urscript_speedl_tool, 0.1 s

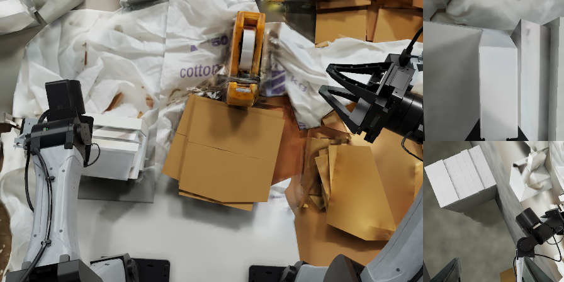R 173 550 183, -84 19 50, -2 92 -38, 42. L -299 862 151, -32 94 12, 11 -9 99, 11. Camera 983, 0 98 17, 100 0 0

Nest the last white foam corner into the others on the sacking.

speedl(in_tool([0.000, 0.000, 0.000, 0.00, 0.00, 0.00]), a=5) # right
rq_move(142) # right
speedl(in_tool([0.000, 0.000, 0.000, 0.00, 0.00, 0.00]), a=5) # left
rq_move(154) # left
